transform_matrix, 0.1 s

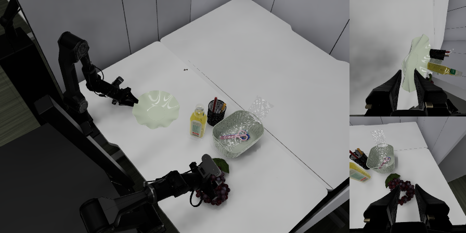R 264 -329 218, 75 -6 -66, -8 -100 0, 36. L 243 245 58, 61 -48 -63, 49 -40 78, 30. Camera -105 -611 1259, 32 46 -83, 82 -57 0
right matrix: 0.658 -0.080 0.748 0.264 -0.050 -0.997 -0.063 -0.329 0.751 0.004 -0.660 0.218; gripper: 0.036
left matrix: 0.626 0.488 0.608 0.243 0.780 -0.398 -0.483 0.245 0.006 0.776 -0.630 0.058; gripper: 0.030

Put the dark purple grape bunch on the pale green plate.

right matrix: 0.709 0.010 0.705 0.269 0.062 -0.997 -0.049 -0.326 0.702 0.078 -0.707 0.210; gripper: 0.043
left matrix: 0.597 0.508 0.621 0.234 0.802 -0.389 -0.453 0.260 0.011 0.769 -0.639 0.071
